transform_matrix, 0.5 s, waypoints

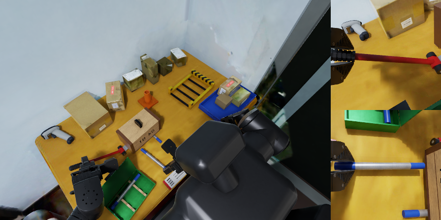R 226 -14 28, 34 25 -91, 16 -97 -20, 16. L 485 276 140, 70 2 -72, -67 39 -64, 24. Camera 21 188 1002, 41 -38 -83, -68 -73 0
right matrix: 0.928 0.159 0.338 0.226 0.076 -0.966 0.246 -0.014 0.365 -0.202 -0.909 0.028; gripper: 0.016
left matrix: -0.264 -0.667 0.697 0.485 -0.921 0.389 0.024 0.276 -0.287 -0.635 -0.717 0.140; gripper: 0.024

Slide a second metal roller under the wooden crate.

right matrix: 0.943 0.065 0.325 0.223 0.004 -0.983 0.184 -0.003 0.331 -0.172 -0.928 0.020; gripper: 0.000
left matrix: -0.283 -0.699 0.657 0.473 -0.944 0.324 -0.062 0.287 -0.169 -0.638 -0.751 0.102; gripper: 0.000
